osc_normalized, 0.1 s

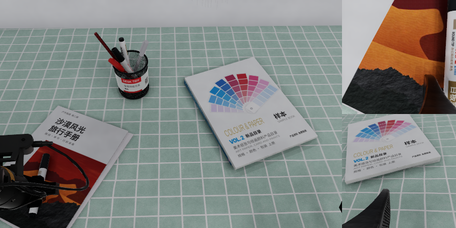R 161 -290 133, 92 11 -37, 8 -99 -10, 100. L 249 304 26, 29 1 -96, 4 -100 0, 32. Camera 17 39 569, 61 -2 -79, -4 -100 0

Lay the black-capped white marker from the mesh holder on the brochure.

[0.000, 0.000, 0.000, 0.000, 0.000, 0.000, -1.00, 0.078, -0.031, 0.099, 0.002, -0.050, 0.032, 0.36]
